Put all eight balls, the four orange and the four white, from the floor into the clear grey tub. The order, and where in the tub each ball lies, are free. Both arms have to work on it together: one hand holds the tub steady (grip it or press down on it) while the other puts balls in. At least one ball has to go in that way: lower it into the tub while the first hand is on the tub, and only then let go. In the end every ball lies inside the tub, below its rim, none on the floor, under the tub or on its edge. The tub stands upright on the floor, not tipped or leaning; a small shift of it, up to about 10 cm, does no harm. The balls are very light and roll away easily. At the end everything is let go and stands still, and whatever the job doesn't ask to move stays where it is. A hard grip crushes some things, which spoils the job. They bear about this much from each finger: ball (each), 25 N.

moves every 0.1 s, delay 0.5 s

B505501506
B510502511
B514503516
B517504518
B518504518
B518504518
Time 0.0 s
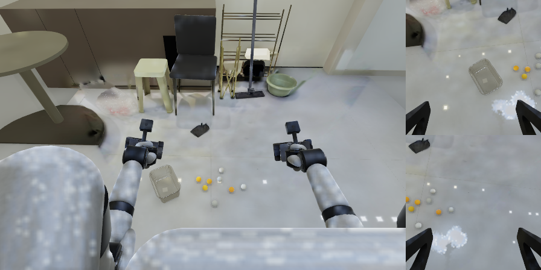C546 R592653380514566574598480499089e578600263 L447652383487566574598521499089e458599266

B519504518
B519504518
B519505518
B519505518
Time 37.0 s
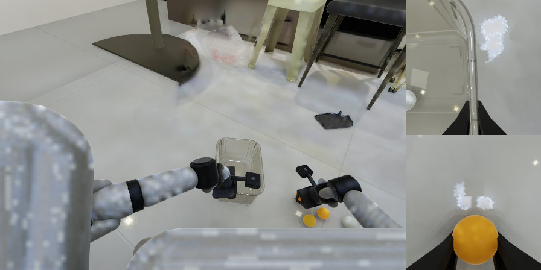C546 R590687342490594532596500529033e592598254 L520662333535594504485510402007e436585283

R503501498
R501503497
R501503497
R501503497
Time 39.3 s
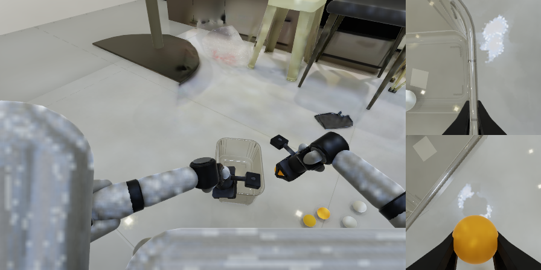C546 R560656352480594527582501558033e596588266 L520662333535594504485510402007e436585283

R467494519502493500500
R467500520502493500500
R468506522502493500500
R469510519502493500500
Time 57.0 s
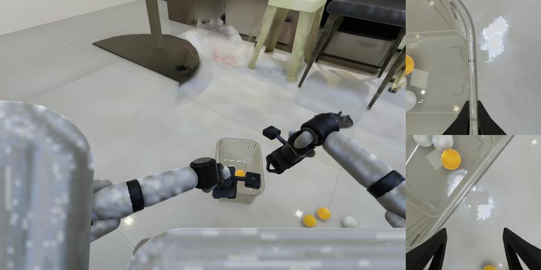C546 R559650352483596521585503552059e595586271 L520662333535594504485510402007e436585283

R529512480497508499500
R529513480497508499500e510496485
R529513480497508499500e510494486
R533512481497509499500
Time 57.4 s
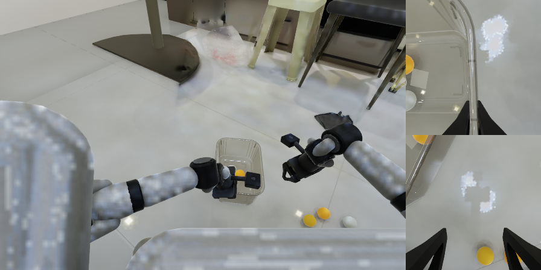C546 R572653345487597520591504541059e600586264 L520662333535594504485510402007e436585283

R535513481497509498500
R531515480496509499500
R531515480496509499500
R533513481497509499500
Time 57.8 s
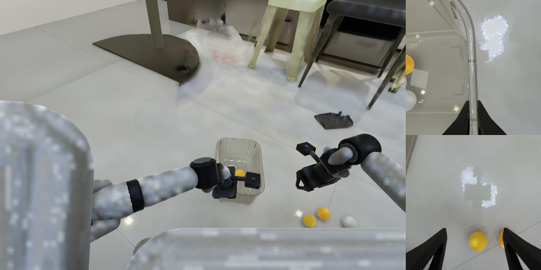C546 R585657338490598518595504530059e603586256 L520662333535594504485510402007e436585283

R532513481498509500500
R531514480497509500500
R529515480496509500500e505495493
R527513483497508500500e506494495
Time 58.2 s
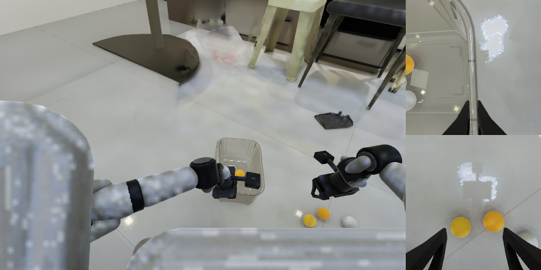C546 R598661331494599515598503517059e605585251 L520662333535594504485510402007e436585283

R527509486498507499500
R521507489499506499500
R514509491499505500500
R510511493499504501500
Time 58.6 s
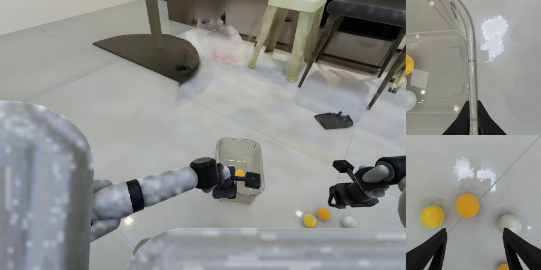C546 R610666324496599512600503505059e606585247 L520662333535594504485510402007e437585283

R508510494499503501500
R506508496499502501500
R505507497499502500500
R506507497
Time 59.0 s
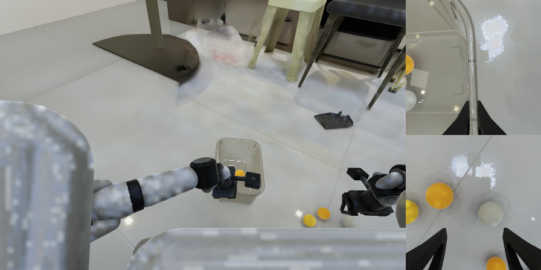C546 R619668320500599511600500497059e607583246 L520662333535594504485510402007e437585283

R506506498500502500500
R506506498500502500500
R504505499
R501503501
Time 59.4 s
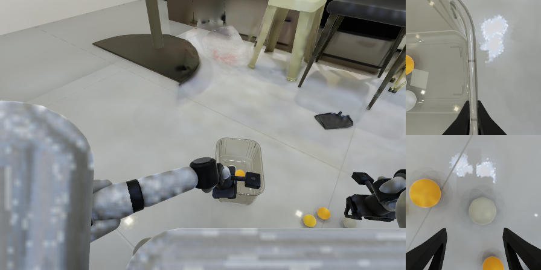C546 R622671317500600509600501493059e607583246 L520662333535594504485510402007e437585283

R499502501
R499502501
R499502501
R499502501
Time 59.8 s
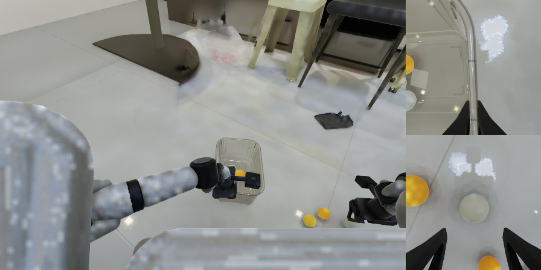C546 R625673316501600508600500491059e607584246 L520662333535594504485510402007e437585283

hold
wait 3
R500508502
R500515503500501500500
R499521504
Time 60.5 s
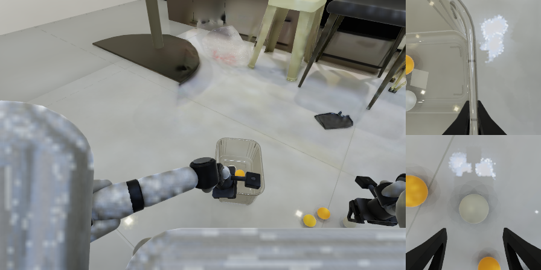C546 R625673316501600508600500491059e607584246 L520662333535594504485510402007e437585283

R499523506
R499521506
R500517506
R500513505500500500495
R500511504500500501495
R500505503500500501492
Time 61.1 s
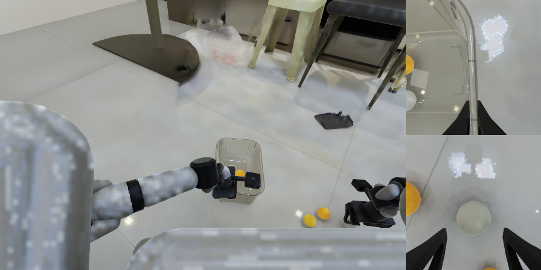C546 R625681316501600508599500490059e605586250 L520662333535594504485510402007e437585283

R501501502500501500492
R500500501500500499492
R500500500500500499492
R501500500500500499492
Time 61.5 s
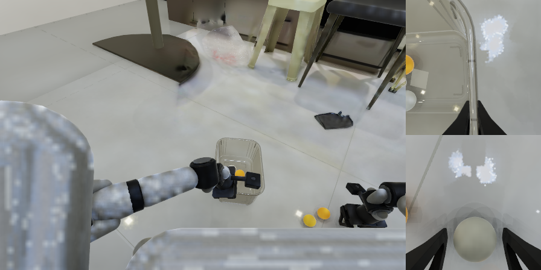C546 R625687317500600507599500490056e603587253 L520662333535594504485510402007e437585283

R502500500500500500492
R501500500500500500492
R500501499500500500492
R500501499500500500492
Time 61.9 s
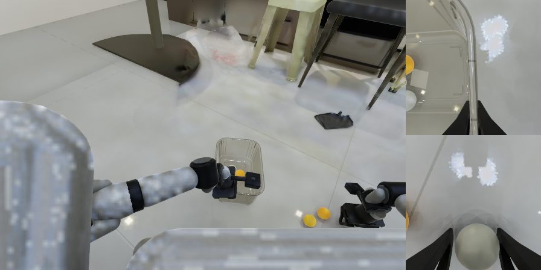C546 R624688318500600508599501490043e602587255 L520662333535594504485510402007e437585283

R500501500500500500495
R499500501500500500495
R496484504501497501506
R494469506503493501500
